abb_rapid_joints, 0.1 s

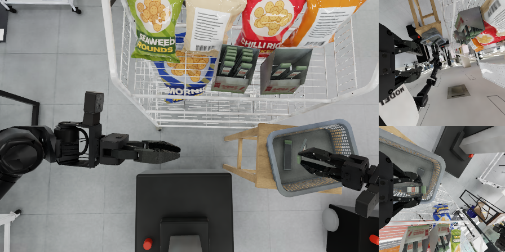R joints -9 -85 58 -80 14 -44 5, 263 -383 3, 26 60 -76, 83 26 49, 29. L joints -23 53 -44 -99 97 51 -44, 293 22 194, -9 -100 1, -28 4 96, 43. Camera 300 6 697, 11 -3 -99, -2 -100 3
T_ROB_R: MoveAbsJ [-9.2,-84.7,57.6,-79.9,14.3,-44.5,5.4], vmax, fine, tool0;
T_ROB_R: g_MoveTo 28.5;
T_ROB_L: MoveAbsJ [-23.0,53.3,-44.1,-99.4,97.3,51.0,-43.7], vmax, fine, tool0;
T_ROB_L: g_MoveTo 42.7;

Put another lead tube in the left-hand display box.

T_ROB_R: MoveAbsJ [-4.4,-85.0,60.5,-81.3,1.2,-47.9,-2.6], vmax, fine, tool0;
T_ROB_R: g_MoveTo 17.2;
T_ROB_L: g_MoveTo 43.5;
